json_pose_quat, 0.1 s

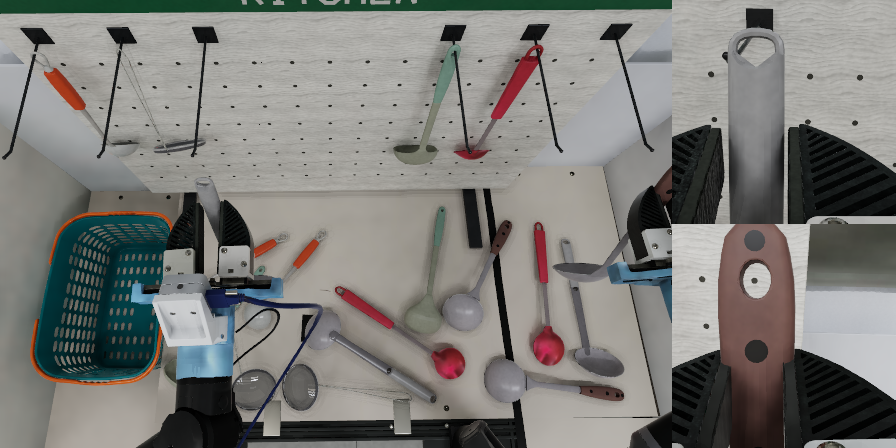R 340 -405 530, 100 0 -6, 0 -100 3, 18. L 331 142 531, 100 2 4, 2 -100 1, 24. Camera 148 4 1021, 32 -2 -95, -2 -100 1
{"right": {"position": [0.340, -0.405, 0.530], "rotation": [0.011, 0.728, 0.013, 0.686], "gripper": 0.018}, "left": {"position": [0.331, 0.142, 0.531], "rotation": [0.002, -0.691, -0.012, -0.722], "gripper": 0.024}}

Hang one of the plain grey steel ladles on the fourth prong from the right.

{"right": {"position": [0.345, -0.414, 0.530], "rotation": [0.010, 0.726, 0.001, 0.687], "gripper": 0.000}, "left": {"position": [0.335, 0.134, 0.531], "rotation": [0.006, -0.687, -0.004, -0.727], "gripper": 0.000}}
